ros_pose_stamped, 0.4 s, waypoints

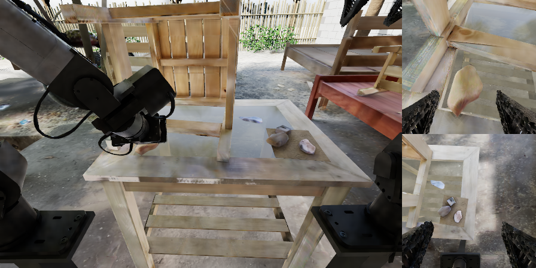R 273 -355 309, 45 1 -89, -1 -100 -1, 94. L 238 151 54, 75 8 -65, 11 -99 0, 80. Camera -172 2 304, 85 0 -52, -1 -100 -1
right_pose: {position: {x: 0.2726, y: -0.3552, z: 0.3089}, orientation: {x: -0.972, y: 0.007, z: -0.234, w: 0.005}}
right_gripper: {position: 0.0940}
left_pose: {position: {x: 0.2378, y: 0.1513, z: 0.0539}, orientation: {x: -0.908, y: -0.048, z: -0.416, w: 0.023}}
left_gripper: {position: 0.0797}

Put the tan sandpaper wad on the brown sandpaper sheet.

right_pose: {position: {x: 0.2725, y: -0.3551, z: 0.3090}, orientation: {x: -0.972, y: 0.007, z: -0.234, w: 0.006}}
left_pose: {position: {x: 0.2498, y: 0.1523, z: 0.0334}, orientation: {x: -0.908, y: -0.038, z: -0.418, w: 0.013}}
left_gripper: {position: 0.0805}
